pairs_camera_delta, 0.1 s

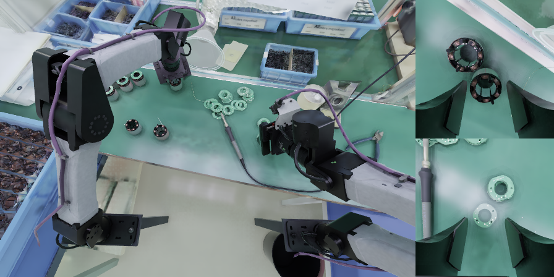R 195 -8 558, -25 -43 87, 94 -32 11, 57. L -126 -229 659, -17 -15 97, 94 -32 12, 61. Camera 556, -2 -39 -92

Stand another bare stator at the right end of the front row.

R: position x=-6 y=-3 z=+9 rotation rx=+1.7 ry=-0.8 rz=+0.8 grip=-1 | L: position x=-1 y=+6 z=+8 rotation rx=-0.8 ry=-0.2 rz=+0.1 grip=+1
